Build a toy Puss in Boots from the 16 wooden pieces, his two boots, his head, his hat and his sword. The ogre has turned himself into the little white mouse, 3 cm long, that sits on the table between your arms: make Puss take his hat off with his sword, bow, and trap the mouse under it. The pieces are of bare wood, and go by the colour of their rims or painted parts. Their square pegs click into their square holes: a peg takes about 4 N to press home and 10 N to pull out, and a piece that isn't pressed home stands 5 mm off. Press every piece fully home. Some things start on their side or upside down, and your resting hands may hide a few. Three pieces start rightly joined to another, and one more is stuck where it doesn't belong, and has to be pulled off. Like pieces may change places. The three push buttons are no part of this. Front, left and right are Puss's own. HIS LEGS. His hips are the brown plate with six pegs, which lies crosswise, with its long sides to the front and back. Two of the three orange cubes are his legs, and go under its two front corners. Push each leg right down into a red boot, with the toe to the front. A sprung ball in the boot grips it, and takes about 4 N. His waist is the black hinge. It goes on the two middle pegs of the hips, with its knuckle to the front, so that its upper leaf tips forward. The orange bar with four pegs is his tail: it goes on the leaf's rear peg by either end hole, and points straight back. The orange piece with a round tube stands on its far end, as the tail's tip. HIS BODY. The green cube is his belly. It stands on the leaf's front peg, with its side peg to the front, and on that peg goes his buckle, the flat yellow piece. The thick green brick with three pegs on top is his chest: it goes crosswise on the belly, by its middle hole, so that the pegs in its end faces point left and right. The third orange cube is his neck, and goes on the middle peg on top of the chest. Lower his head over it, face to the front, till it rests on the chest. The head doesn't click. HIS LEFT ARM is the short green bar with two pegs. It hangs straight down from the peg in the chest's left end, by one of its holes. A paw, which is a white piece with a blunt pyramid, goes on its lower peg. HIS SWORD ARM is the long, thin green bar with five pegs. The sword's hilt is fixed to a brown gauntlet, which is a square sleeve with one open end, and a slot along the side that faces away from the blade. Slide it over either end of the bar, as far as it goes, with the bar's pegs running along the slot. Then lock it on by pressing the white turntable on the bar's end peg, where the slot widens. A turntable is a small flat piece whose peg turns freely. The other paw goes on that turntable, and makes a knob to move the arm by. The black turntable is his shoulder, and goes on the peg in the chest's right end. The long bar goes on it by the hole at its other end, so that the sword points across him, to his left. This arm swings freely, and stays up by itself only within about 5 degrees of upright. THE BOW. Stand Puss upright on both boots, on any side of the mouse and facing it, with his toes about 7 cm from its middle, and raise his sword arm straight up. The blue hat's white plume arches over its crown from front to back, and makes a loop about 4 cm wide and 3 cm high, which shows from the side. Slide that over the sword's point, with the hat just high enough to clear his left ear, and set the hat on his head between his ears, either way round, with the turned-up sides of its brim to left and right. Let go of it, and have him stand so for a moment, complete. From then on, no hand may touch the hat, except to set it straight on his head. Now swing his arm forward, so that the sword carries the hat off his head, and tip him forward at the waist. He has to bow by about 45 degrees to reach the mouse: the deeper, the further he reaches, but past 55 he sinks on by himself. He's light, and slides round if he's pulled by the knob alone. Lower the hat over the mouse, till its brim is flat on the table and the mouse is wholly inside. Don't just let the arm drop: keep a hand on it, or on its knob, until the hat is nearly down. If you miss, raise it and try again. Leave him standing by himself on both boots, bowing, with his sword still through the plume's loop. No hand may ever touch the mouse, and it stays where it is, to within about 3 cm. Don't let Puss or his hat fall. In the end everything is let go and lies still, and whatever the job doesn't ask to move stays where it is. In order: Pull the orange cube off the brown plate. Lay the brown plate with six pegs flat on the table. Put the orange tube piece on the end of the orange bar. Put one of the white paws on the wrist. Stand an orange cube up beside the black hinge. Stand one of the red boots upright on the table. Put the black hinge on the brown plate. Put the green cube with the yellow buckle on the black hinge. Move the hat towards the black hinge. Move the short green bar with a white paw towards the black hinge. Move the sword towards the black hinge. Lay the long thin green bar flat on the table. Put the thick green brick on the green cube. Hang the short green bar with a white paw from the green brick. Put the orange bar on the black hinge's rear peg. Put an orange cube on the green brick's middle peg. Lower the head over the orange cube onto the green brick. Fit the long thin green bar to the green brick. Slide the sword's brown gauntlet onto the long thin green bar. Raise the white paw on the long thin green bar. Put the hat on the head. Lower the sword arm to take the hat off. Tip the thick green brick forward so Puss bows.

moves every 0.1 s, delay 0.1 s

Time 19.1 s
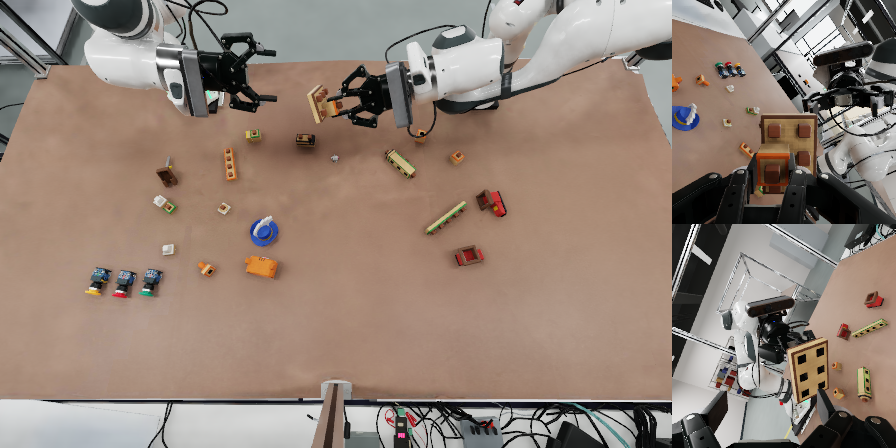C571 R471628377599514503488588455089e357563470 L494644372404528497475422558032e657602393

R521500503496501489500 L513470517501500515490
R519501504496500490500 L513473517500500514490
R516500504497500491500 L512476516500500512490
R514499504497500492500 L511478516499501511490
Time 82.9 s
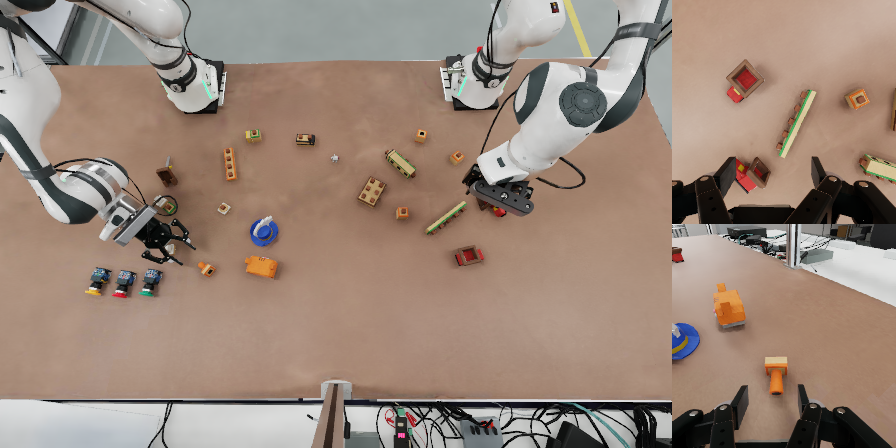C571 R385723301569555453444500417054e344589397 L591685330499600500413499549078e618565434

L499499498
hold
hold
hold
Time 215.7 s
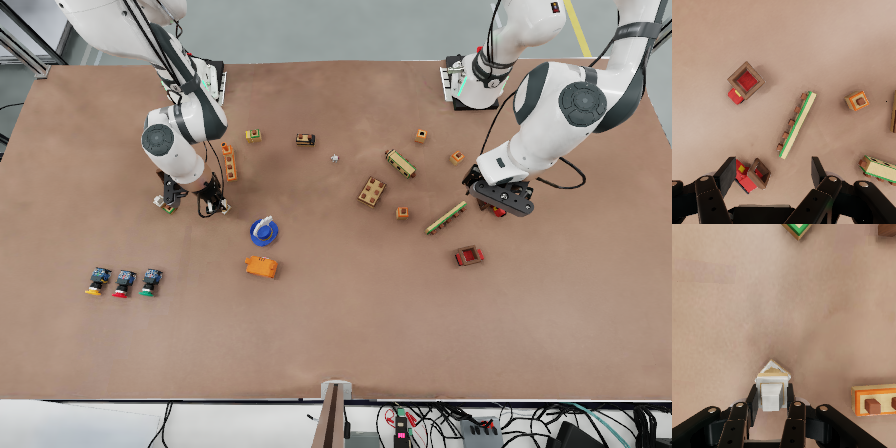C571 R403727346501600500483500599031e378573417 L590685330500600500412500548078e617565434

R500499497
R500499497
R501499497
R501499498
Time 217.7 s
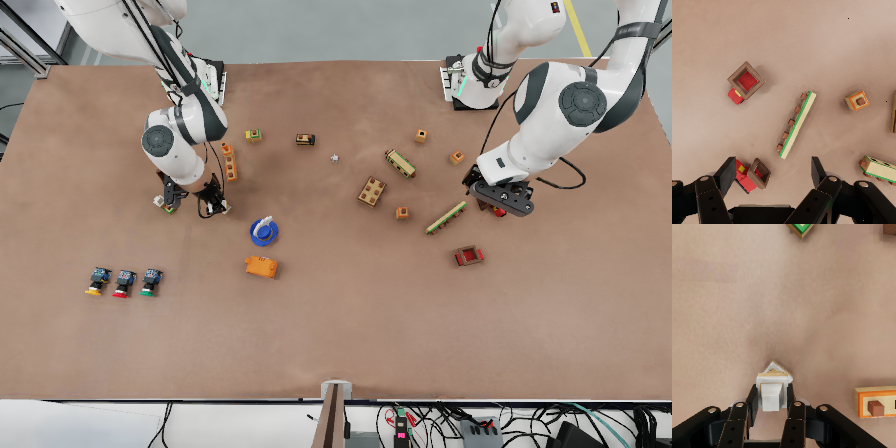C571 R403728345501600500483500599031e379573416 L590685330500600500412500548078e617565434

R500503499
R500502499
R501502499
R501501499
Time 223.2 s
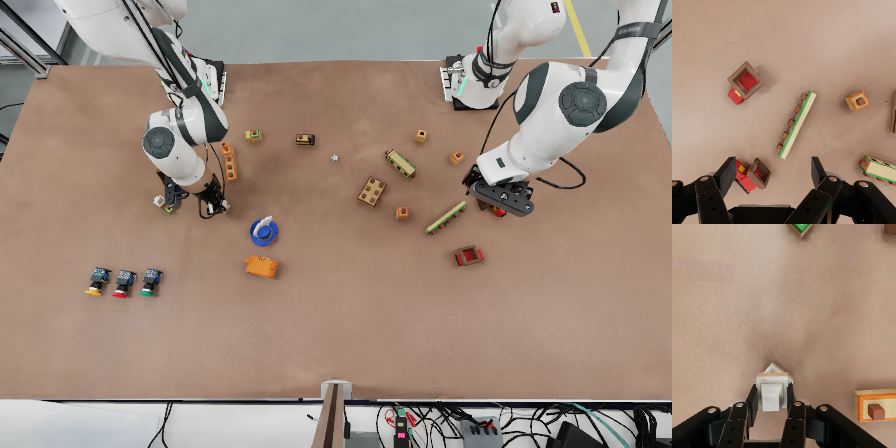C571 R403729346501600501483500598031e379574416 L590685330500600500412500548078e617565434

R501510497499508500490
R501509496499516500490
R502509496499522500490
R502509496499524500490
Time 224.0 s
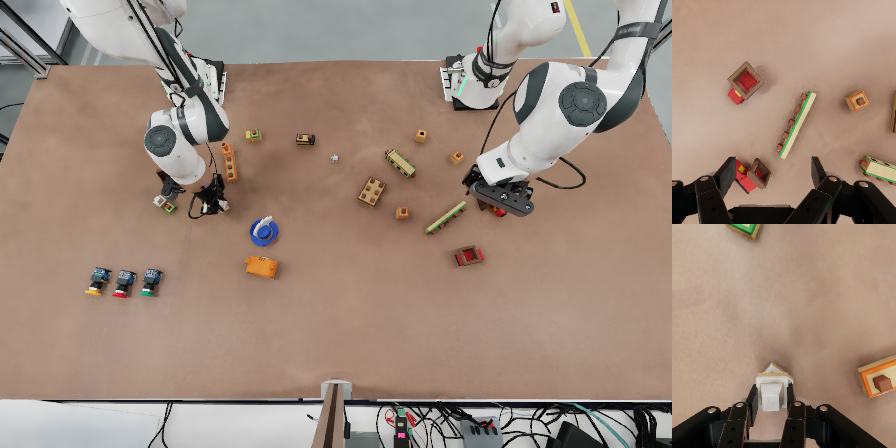C571 R402729346500600499520501598031e381574417 L590685330500600500412500548078e617565434

R502510496500527499490
R502510496500527499490
R502511496500519499490
R502511496500512499490
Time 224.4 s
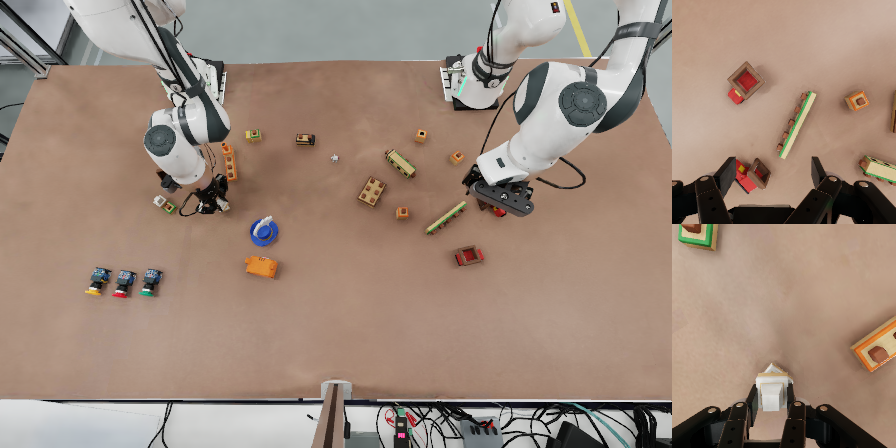C571 R402729346500600499544501590031e382574417 L590685330500600500412500548078e617565434

R502509496500506499490
R501506496500504500490
R501506496
R502506496
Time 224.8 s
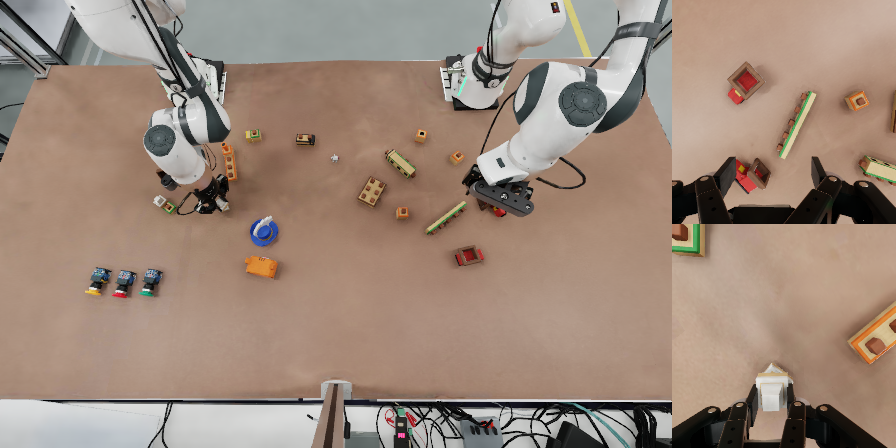C571 R402729346500600499548501588031e382574417 L590685330500600500412500548078e617565434

R502506497
R502507497
R502507496
R502507496
R502507496
R502506496
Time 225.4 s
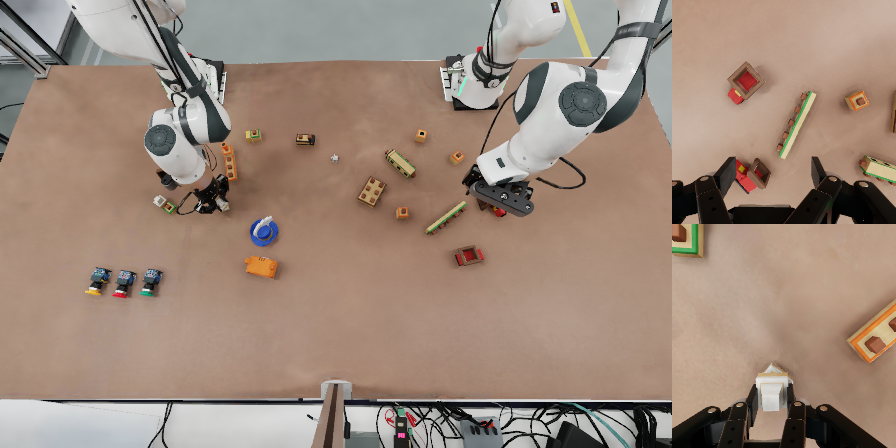C571 R402729346500600499549501587031e383574417 L590685330500600500412500548078e617565434

R502505495
R502504495
R501502496
R500501498
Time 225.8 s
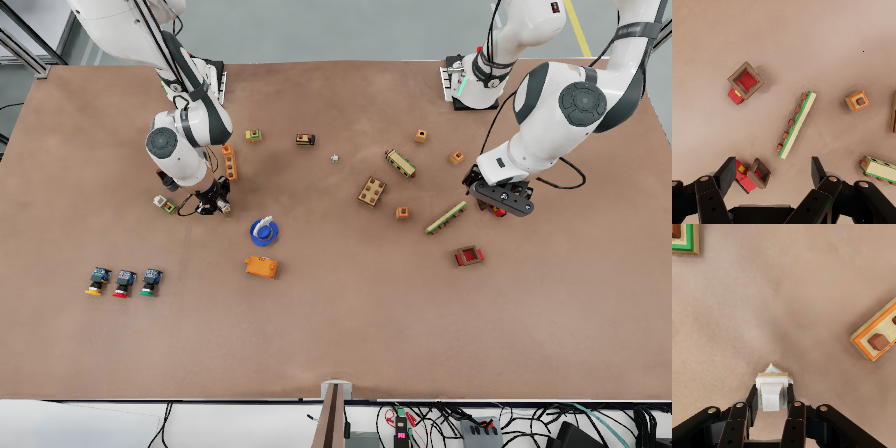C571 R403730345500600499550501587031e383575416 L590685330500600500412500548078e617565434

hold
hold
hold
R499504502
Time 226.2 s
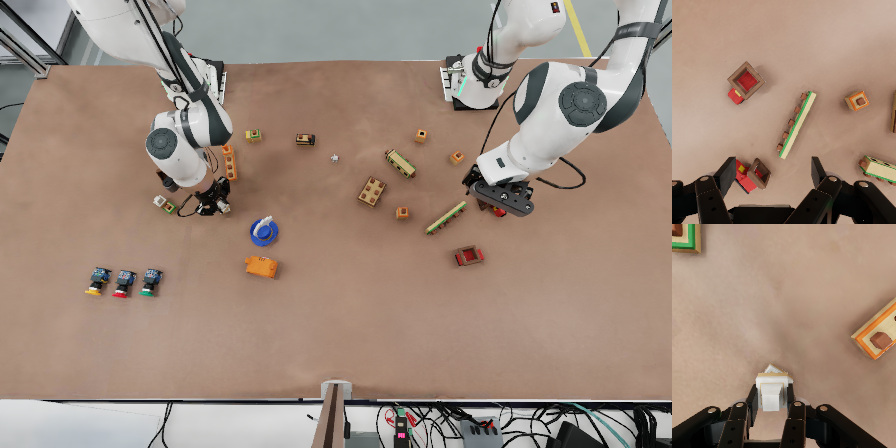C571 R403730345500600499549501587031e384575416 L590685330500600500412500548078e617565434

R499508504
R498511505
R498513507
R498513507
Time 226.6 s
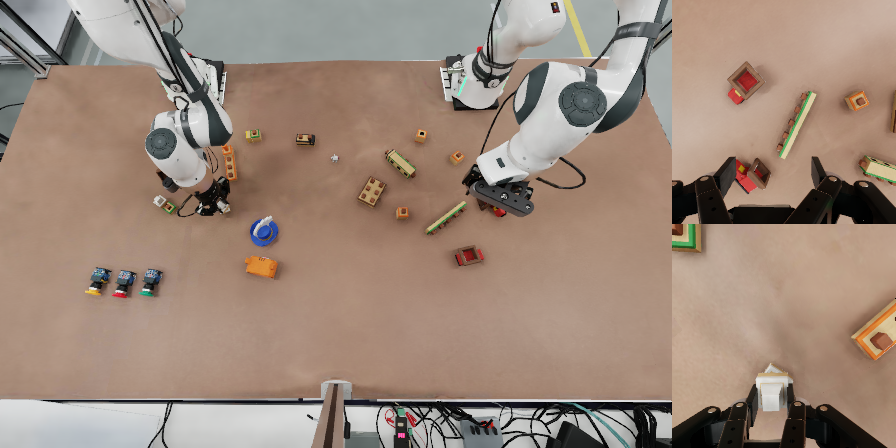C571 R403730345500600499549500587031e384575416 L590685330500600500412500548078e617565434

R498513507
R498513507500505500490
R498513506500510500490
R497513506500516501490
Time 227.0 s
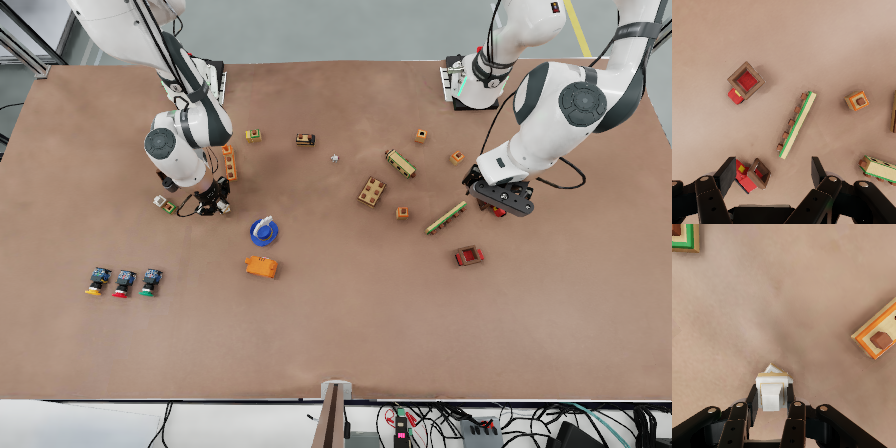C571 R403730345501600499552500586031e384575416 L590685330500600500412500548078e617565434

R497513506500520501490
R497513506500522502490
R496513507501522502490
R496513507501522502490
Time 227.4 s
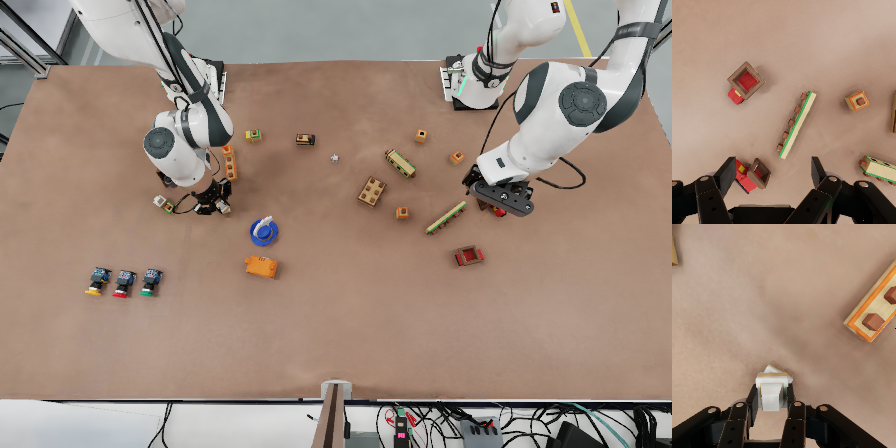C571 R403730344502600498567500574031e385575417 L590685330500600500412500548078e617565434

R496513507501522502490
R496513507501523502490
R496513507501523502490
R496513508501523502490
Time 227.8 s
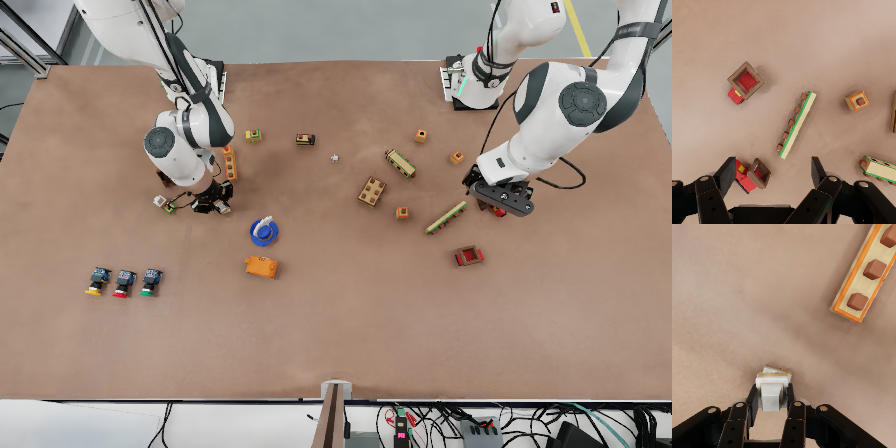C571 R403730344501600498582500558031e386575417 L590685330500600500412500548078e617565434

R496513508502523502490e522508501
R497513508502517502490e524509502
R497513508502512502490
R498507505502507503490
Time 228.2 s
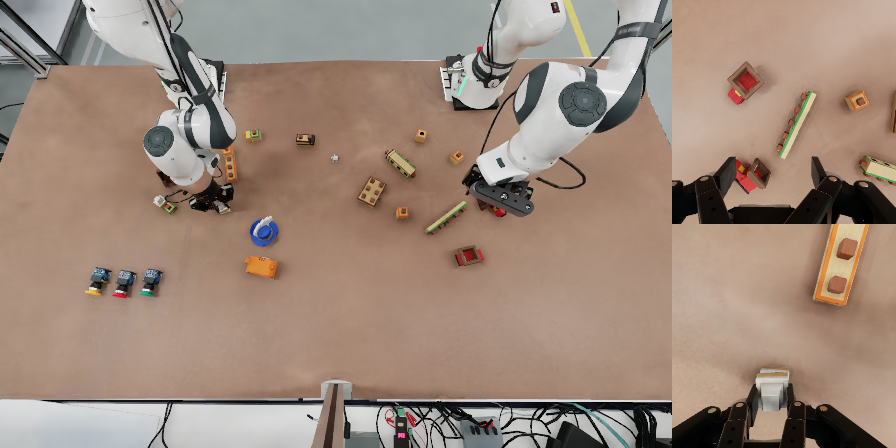C571 R403730344502600497590500543031e389575419 L590685330500600500412500548078e617565434

R499500502503504503490
R499500502503503502490
R499500502503502502490e510503503
R499500502503502501490e508502503
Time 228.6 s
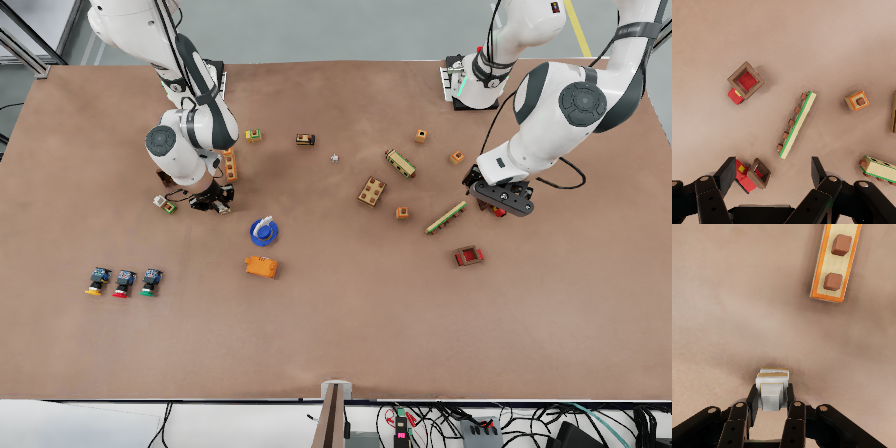C571 R402730344500600497591501541031e392576420 L590685330500600500412500548078e617565434

R500500503503502501490
R501500504
R501500504
R501500504
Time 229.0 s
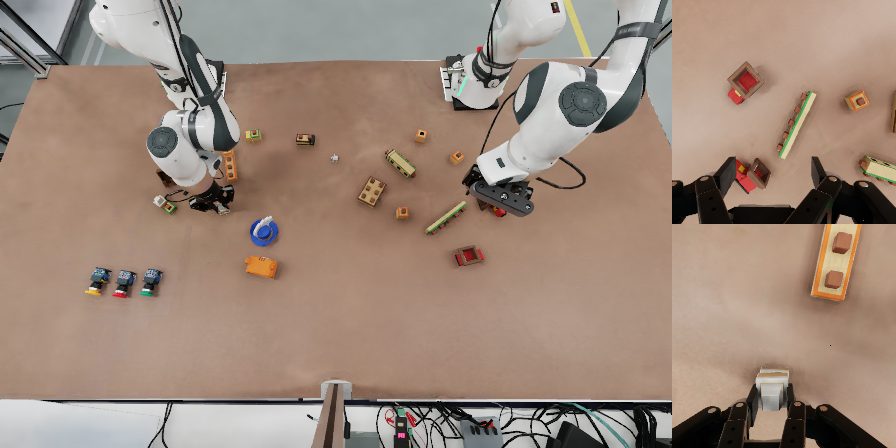C571 R402730343499600498592502540031e394576420 L590685330500600500412500548078e617565434

R500501504
R500501504
R500501503
R500501503
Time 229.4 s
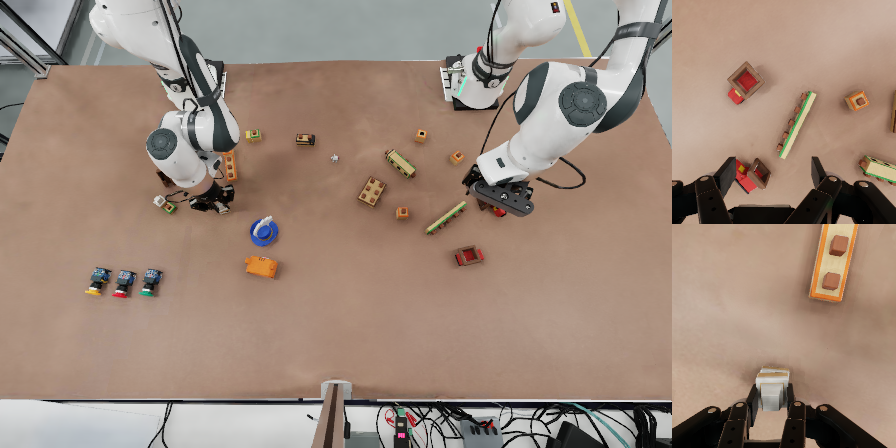C571 R403730344500600499592501540031e394576420 L590685330500600500412500548078e617565434

R500501503
R499501503
R499501502500501500515
R499501502500501500515
R499501502500500500515
R499500501499500500508
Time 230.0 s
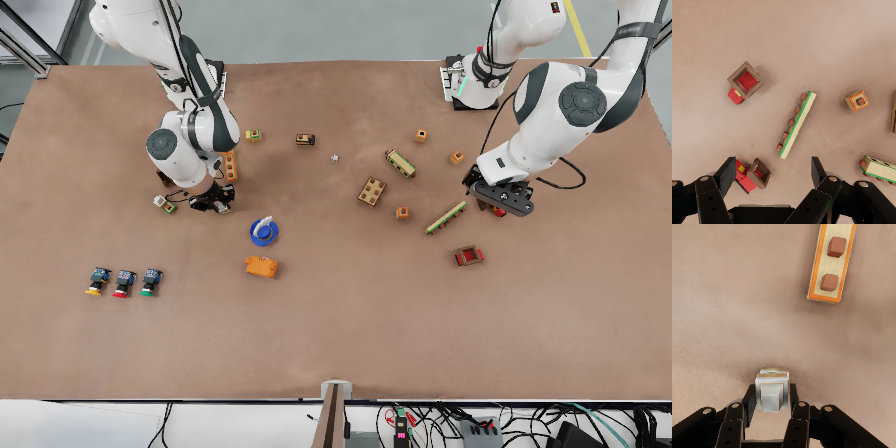C571 R402731345499600500592501539046e394577420 L590685330500600500412500548078e617565434

R500498499
R501497498
R501496497
R501496497
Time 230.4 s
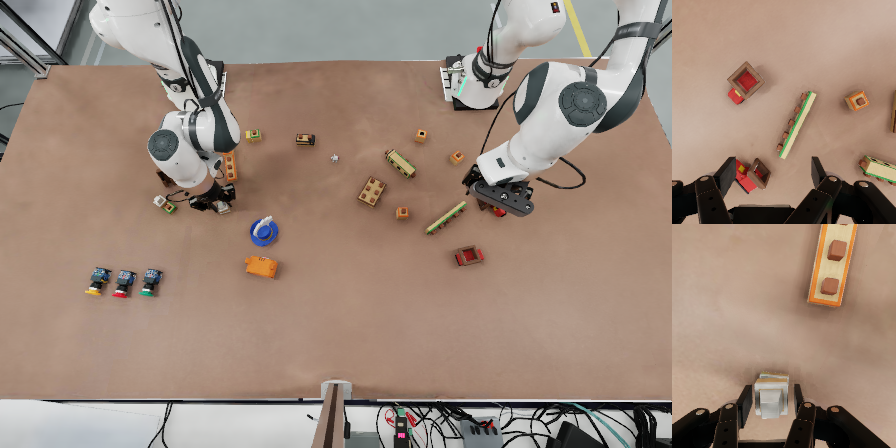C571 R402731345499600500592501539046e394577420 L590685330500600500412500548078e617565434

R501497498
R501497500
R501497501
R501492502
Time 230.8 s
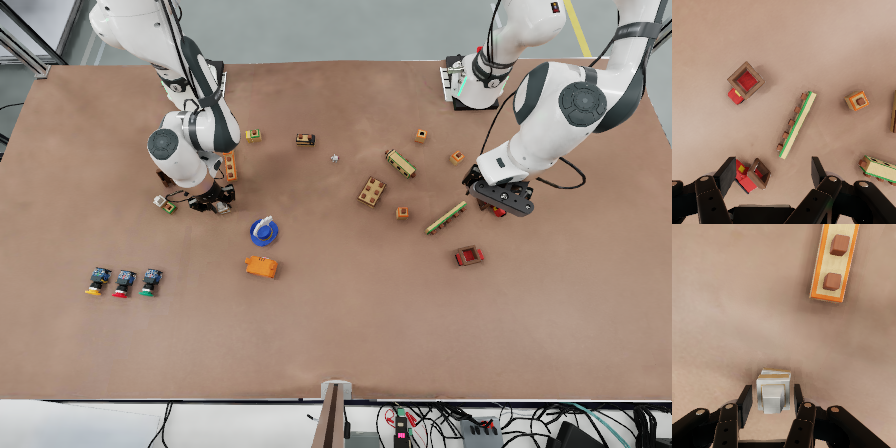C571 R402731344499600499592501539046e394577420 L590685330500600500412500548078e617565434

R501486502
R501467502
R500450503e475475533
R500456506e476477530
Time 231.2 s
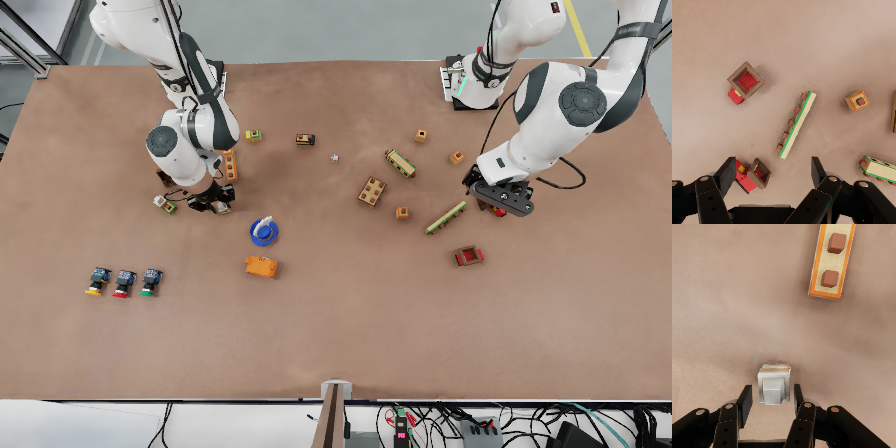C571 R402726342498600497592503538046e392575423 L590685330500600500412500548078e617565434

R501468509503499498500
R500485510503499499500
R496495507503499501500
R494498504502499502500
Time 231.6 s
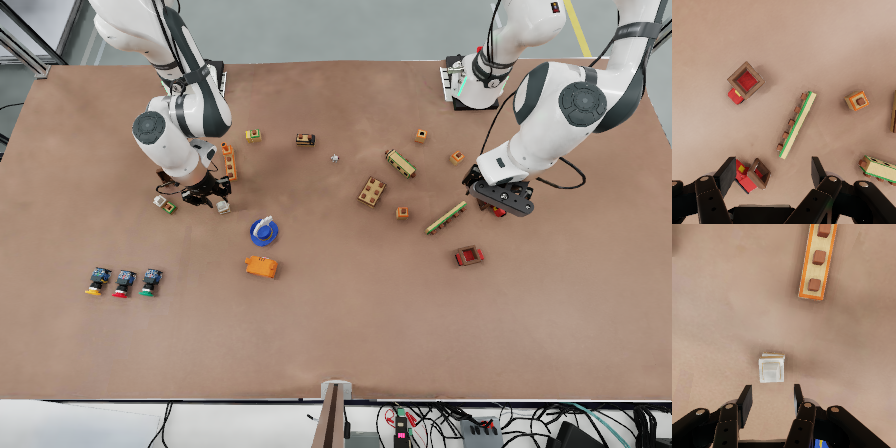C571 R404718344501600497593500538046e388571428 L590685330500600500412500548078e617565434

R495498502502498502500
R497497501
R499497500
R501497499
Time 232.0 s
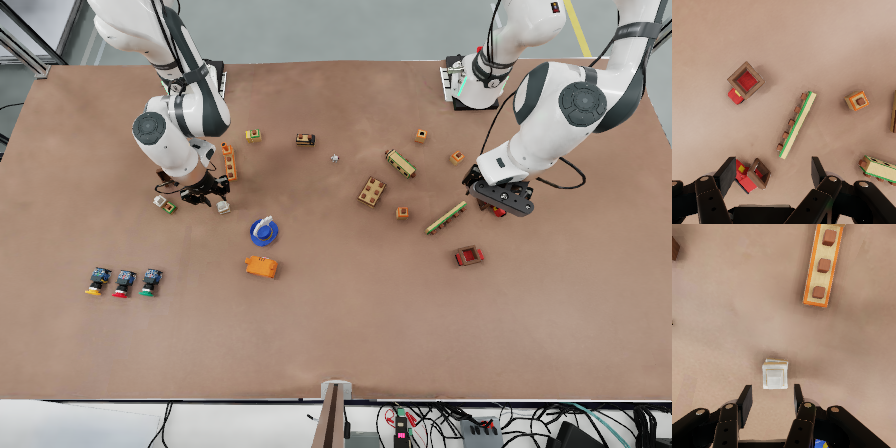C571 R402719345499600499592501539046e388570428 L590685330500600500412500548078e617565434

R502497498
R502497498
R501498498
R501499499
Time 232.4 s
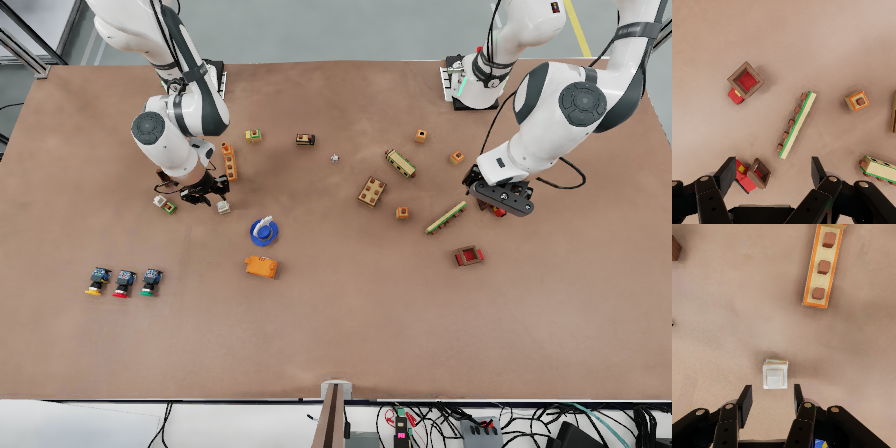C571 R402718345500600499592501539046e388570429 L590685330500600500412500548078e617565434

hold
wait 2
L499499500e503500500
L498496500e504499501
L496492499500499501500e506499501
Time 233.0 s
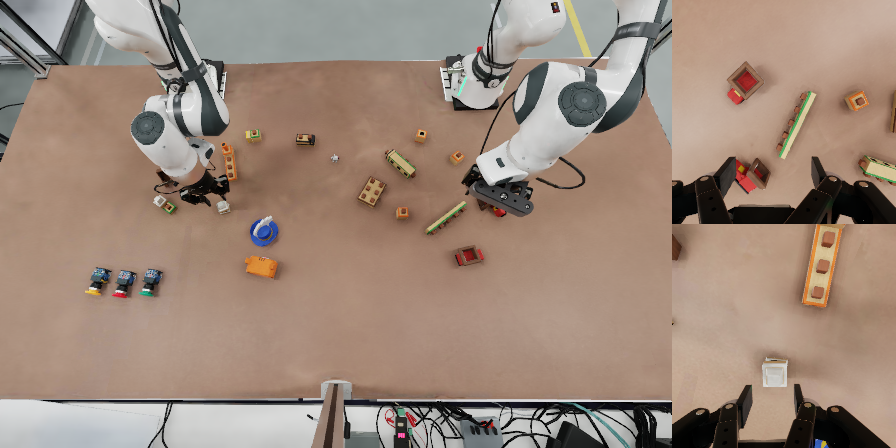C571 R402718345500600499592501539046e387570429 L590685330500600500413500549078e617565434

L494486498500499503500e509499502
L491480498501498504500e513498502
L487474499502497505500e517498502
L482469502504496507500e522498501
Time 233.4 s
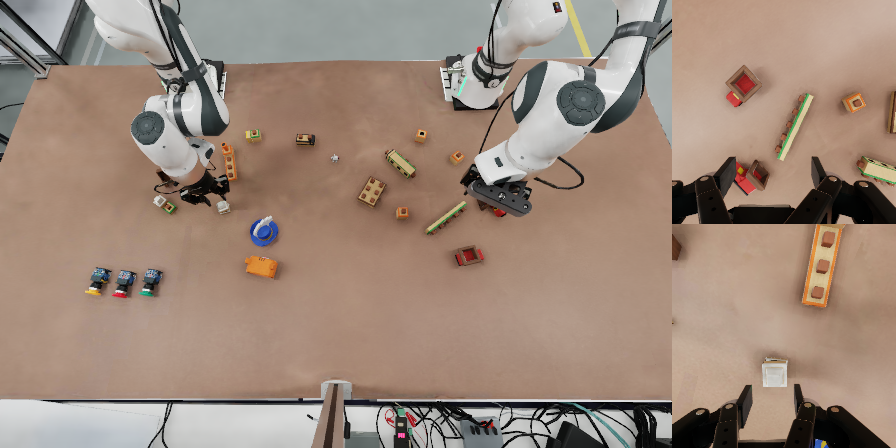C571 R403718345500600499592501539046e387570429 L589683329500600500413500549078e618565434

L478467504505496509500e526499499
L475468507507496510500e530500496
L473472510510495511500e532502491
L473478513512495511500e532504485
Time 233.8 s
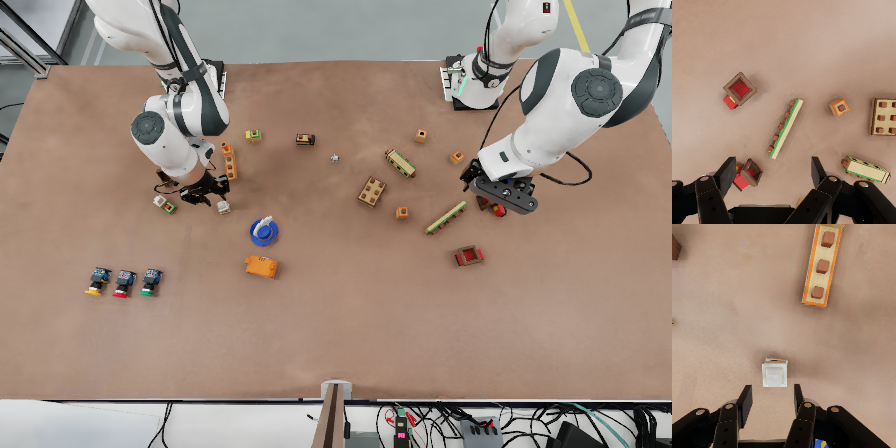C571 R403718345500600499592501539046e387570429 L583674329495600503412494546078e621565434

L474484515514496511500e531506480
L475490516516496510500e529508475
L476496518518496509500e525511470
L477503519519496507500e522513465
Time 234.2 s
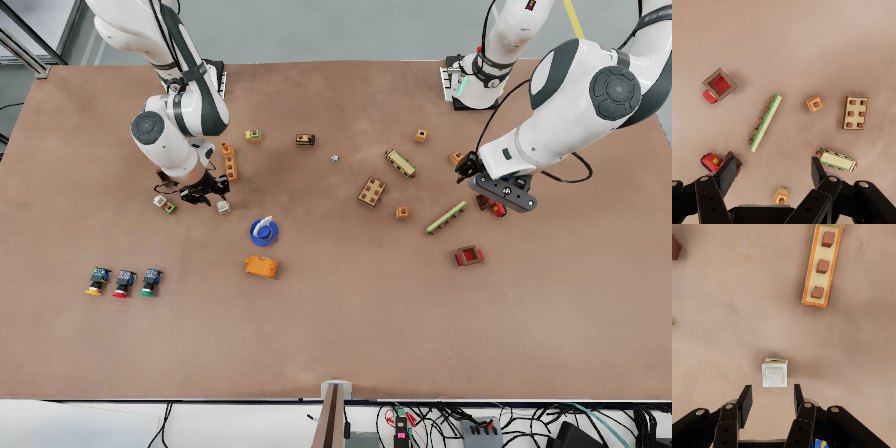C571 R403718345500600499592501539046e387570429 L577669332488598514411483543078e625566430

L478510520521496505500e517516461
L479516521522497503500e511519457
L480522522523497501500e504521454
L481527523524497498500e497523453
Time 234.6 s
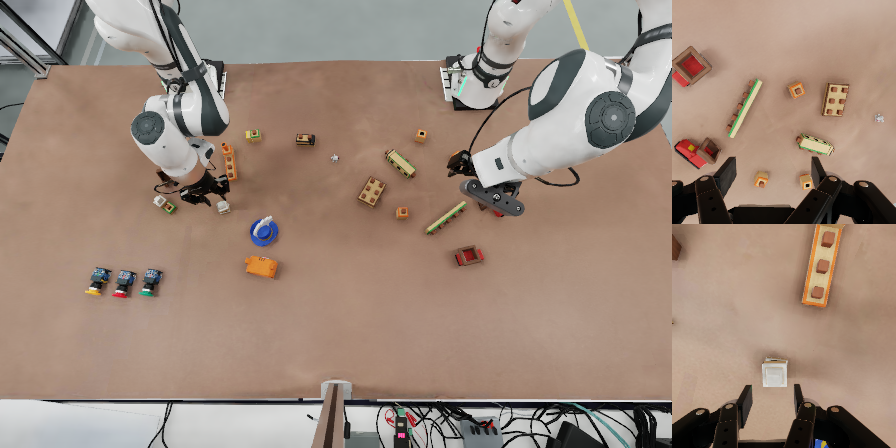C571 R403718345500600499592501539046e387570429 L572671337486595529411475537078e627569422

L483530524524498495500e490525453
L486532524523498492500e483526455
L488533523522499490500e478527458
L490532523520499488500e473527462
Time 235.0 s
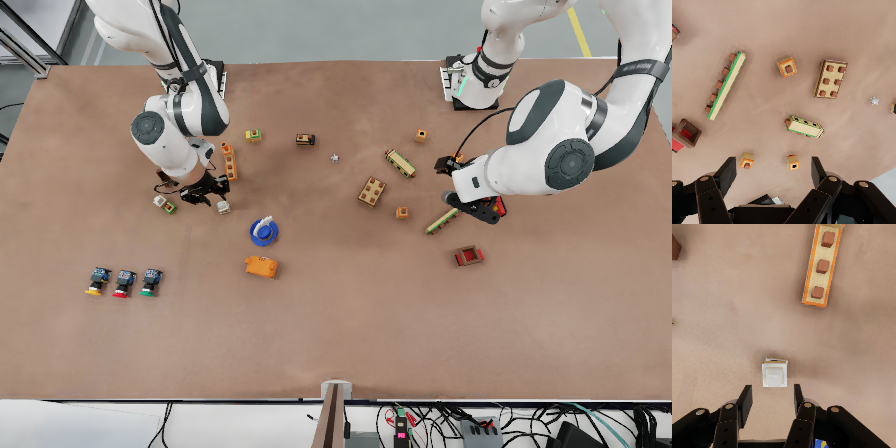C571 R403718345500600499592501539046e387570429 L569678344492588547409474532078e623574413

L493531522518499486500e469526467
L495529521516499485500e467526471
L497526519515499484500e465525475
L498523518513500484500e465524479
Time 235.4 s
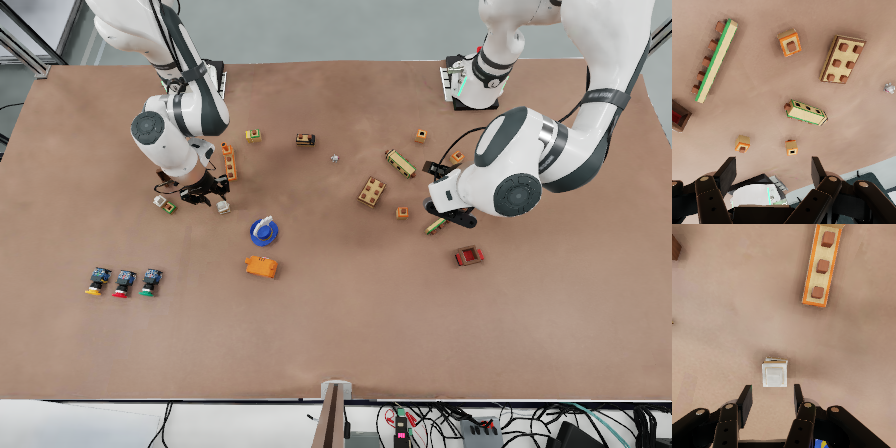C571 R403718345500600499592501539046e387570429 L567684350503581558406482530078e614579407

L499520516511500484500e465523482
L500518514510500484500e468522485
L501516512508499485500e471520488
L502514510507499487500e475518489
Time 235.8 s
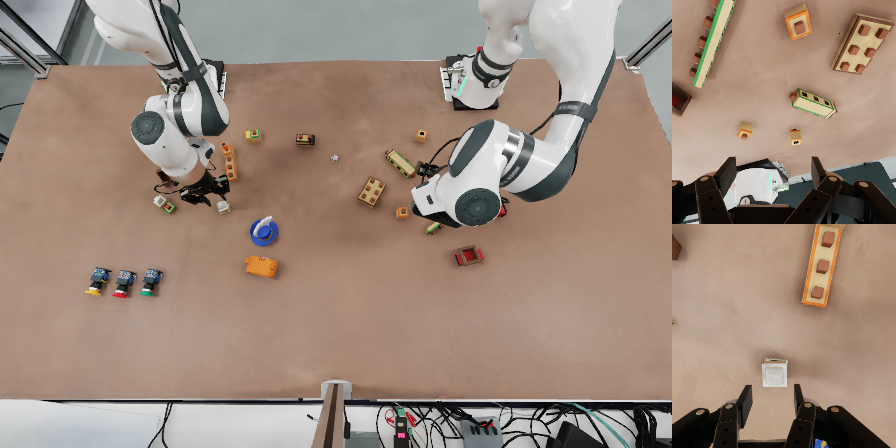C571 R403718345500600499592501539046e387570429 L566686354515576563405492531078e606582405

L503513508506499489500e479516491
L504512507505498491500e484514491
L504512506505498493500e489512492
L504511505505498495500
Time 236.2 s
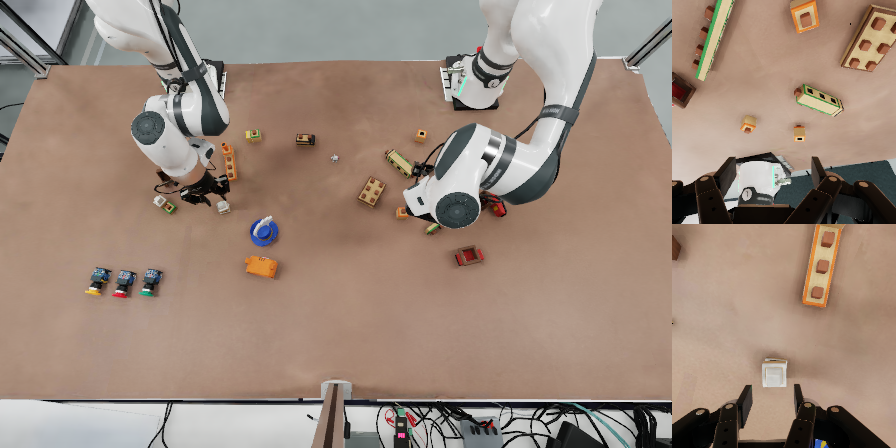C571 R403718345500600499592501539046e387570429 L565687354520574564405497532078e602584404

L504511505505498495500
L504511505504498496500
L504511506504498496500
L503511505504498496500
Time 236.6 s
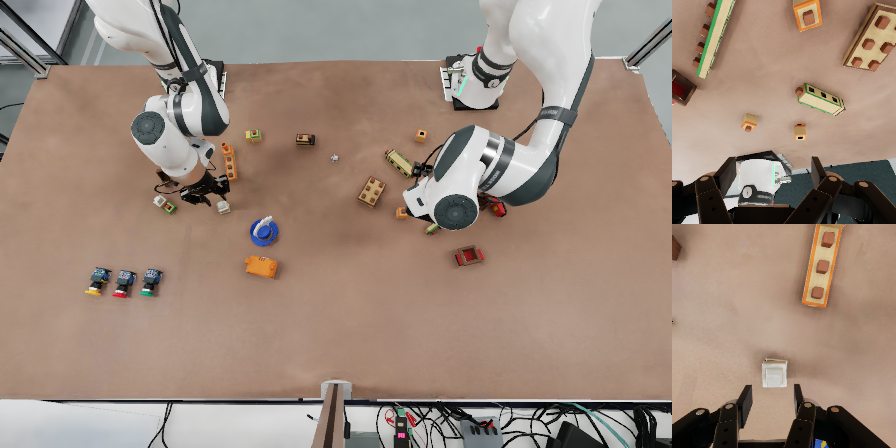C571 R402718345500600499592501539046e387570429 L566688355520573566405498531078e601585403

L501508503503499497500
L500504501
hold
L500497499
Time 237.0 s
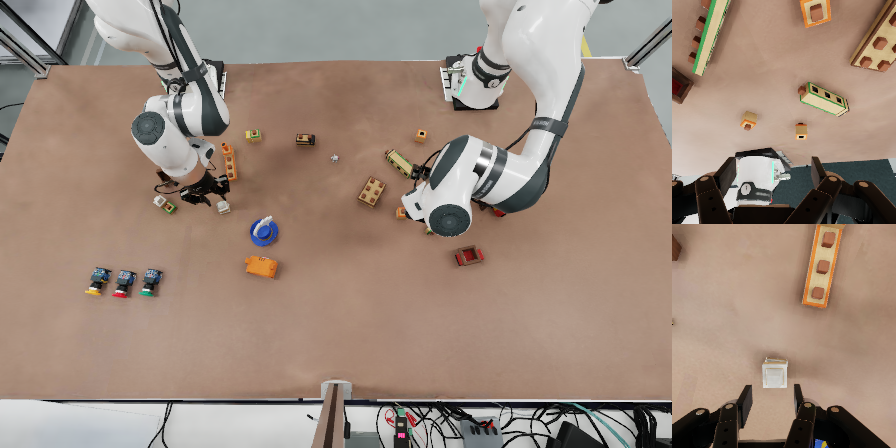C571 R402718345500600499592501539046e388570429 L566691356522570568405500530078e600587402

L501496500
L501497500
L501498501
L501499502
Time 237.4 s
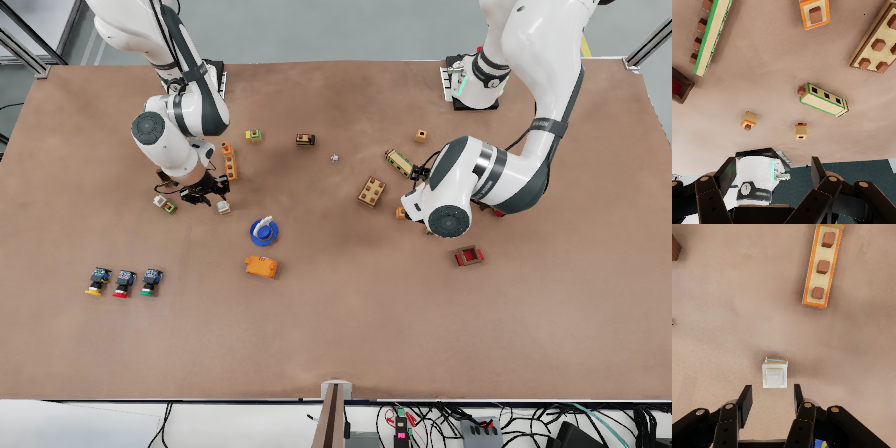C571 R402718345500600499592501539046e388570429 L566690355522570568405500530078e599588402

L501499502
L501499502
L501499502
L501499502
L501507515499500500476
L500516527499500500476
L500523535499500500477
L499528541499499501494
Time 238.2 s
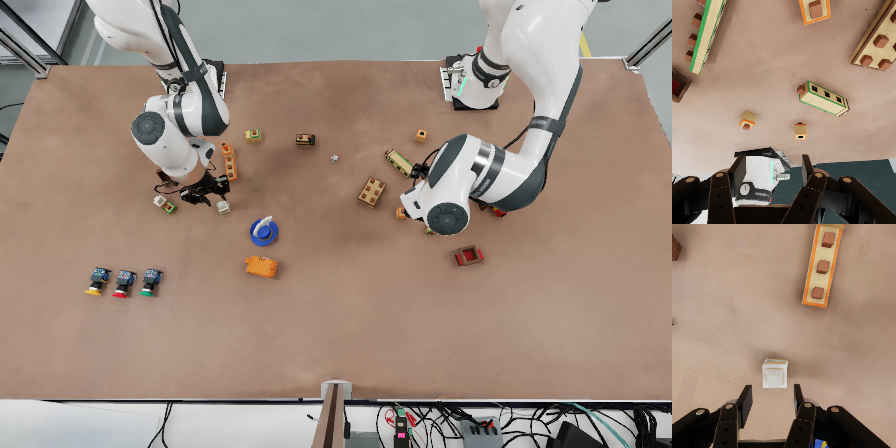C571 R402718345500600499592501539046e388570429 L566693360522570568405500530054e599586403

L499529544
L499527542
L499526543
L499526543
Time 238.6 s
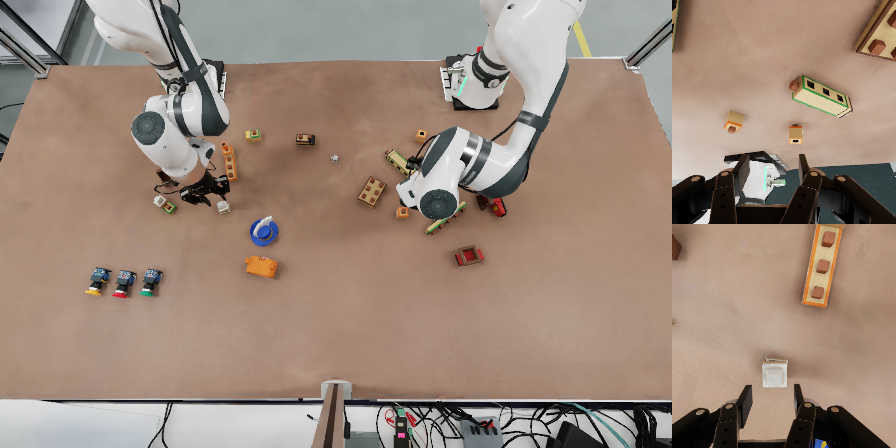C571 R402718345500600499592501539046e388570429 L565701371521569569405500530054e599583407

L499525541
L499526541
L499526541
L498524538
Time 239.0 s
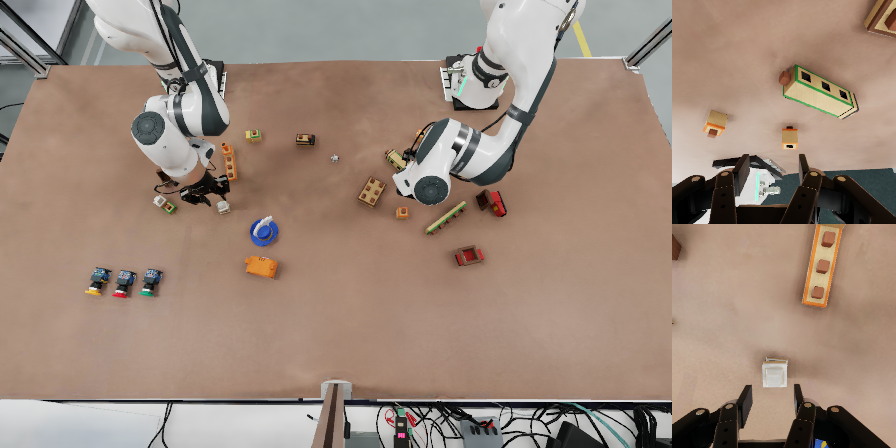C571 R402718345500600499592501539046e388570429 L565709383521569569404500530054e599581409

L499517529
L499515524
L499512519
L499512517
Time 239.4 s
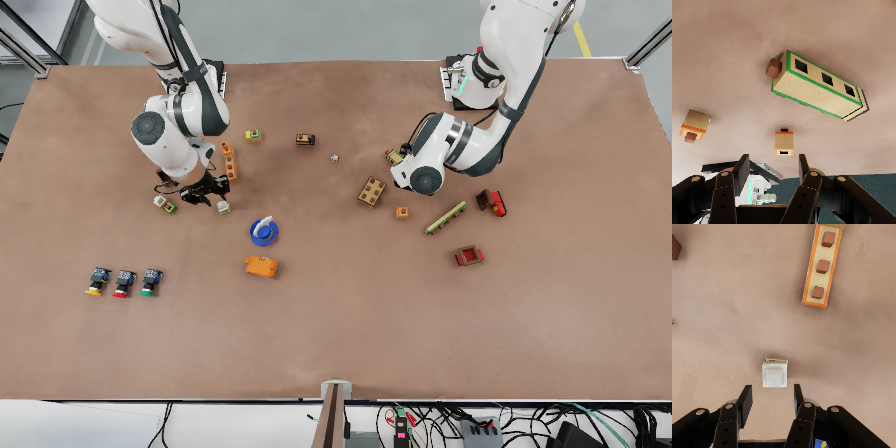C571 R403718345500600499592501539046e388570429 L566715391521569569404500530054e599580411

L499511516
L498509515
L497507513
L497506511
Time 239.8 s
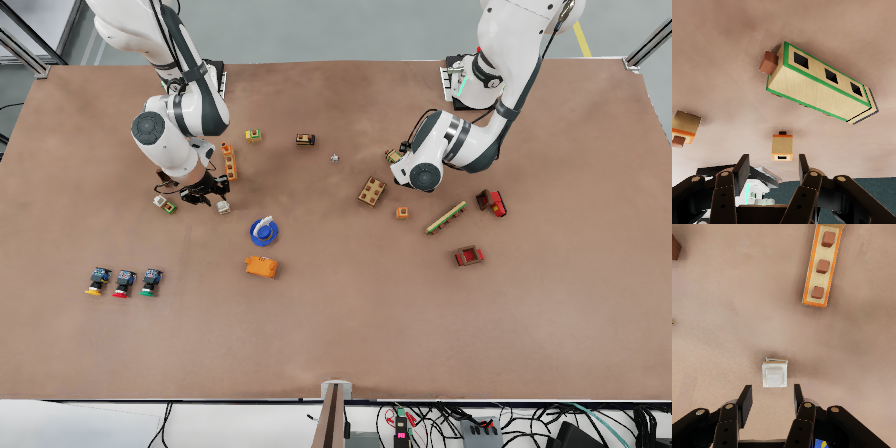C571 R403718345500600499592501539046e388570429 L566718394521569569404500529054e598580411

L497506510
L497506510
L497505510
L497504508
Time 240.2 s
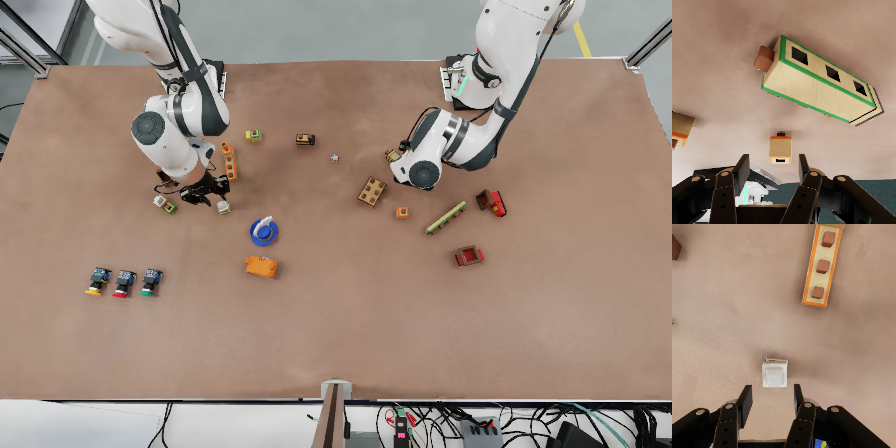C571 R403718345500600499592501539046e388570429 L566720397521569569404500529054e598580411

L497502506
L496501504
L496500503
L496500503
